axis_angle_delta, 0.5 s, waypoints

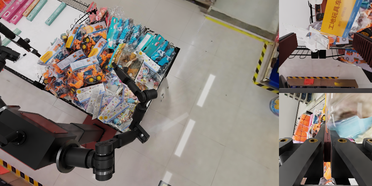R 549 -141 510, 40 81 -43, 17 -53 -83, 0. L 367 472 425, -2 1 -100, 1 -100 -1, 86. Camera 247 -508 1485, 21 12 -97, 47 -88 -1

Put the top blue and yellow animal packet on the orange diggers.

right position: 1.5 19.9 1.7; rotation: 0.46 -0.17 0.87 7.6
left position: 0.0 0.2 0.1
